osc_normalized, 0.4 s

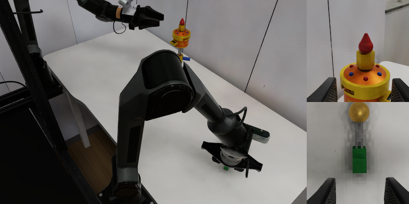R 299 -403 63, 35 15 -92, 40 -92 0, 37. L 400 62 311, 52 -85 1, -85 -52 0, 41. Camera -134 -582 702, 45 57 -69, 78 -62 0

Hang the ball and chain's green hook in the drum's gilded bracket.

[0.029, 0.006, -0.151, -0.002, 0.005, 0.017, 0.31, 0.000, 0.000, 0.000, 0.000, 0.000, 0.000, 0.17]
